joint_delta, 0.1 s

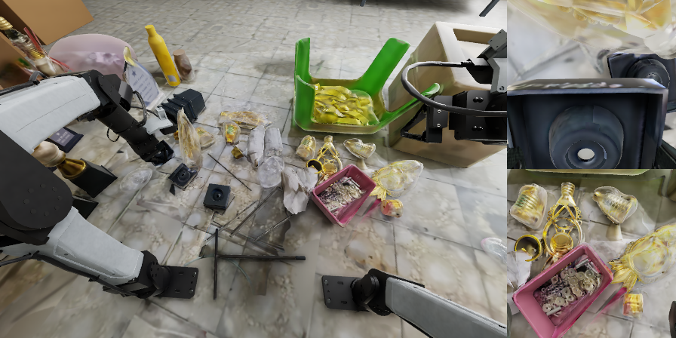R joints -13 77 99 -83 -7 -11, 281 -315 305, 49 0 -87, -1 -100 -1, 98. L joints 15 106 88 -68 6 57, 353 345 106, 8 -8 -99, -68 -74 0, 75. Camera 53 4 541, 50 5 -87, 5 -100 -2

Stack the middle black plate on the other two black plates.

R500500500500500500501 L444421433492485344494
